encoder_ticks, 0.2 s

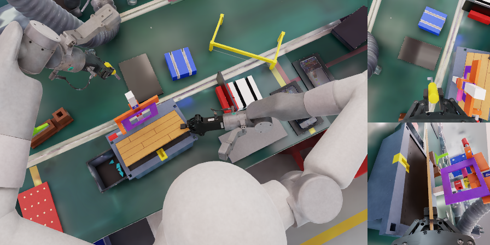R joints -74 118 20 -116 -11 -20 -37, 326 -70 115, 34 91 -21, 43 5 90, 5. L joints -127 27 114 -71 -68 52 -61, 513 77 341, 19 -39 -90, -93 -36 -4, 16. Camera 90 43 1037, 26 -12 -96, -42 -91 0
1204,3388,2280,730,1925,1819,1628,5,605,2360,3347,1237,1275,2636,1351,16

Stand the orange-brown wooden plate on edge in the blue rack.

1204,3388,2280,730,1925,1819,1628,0,752,2434,3327,1352,1404,2613,1332,0
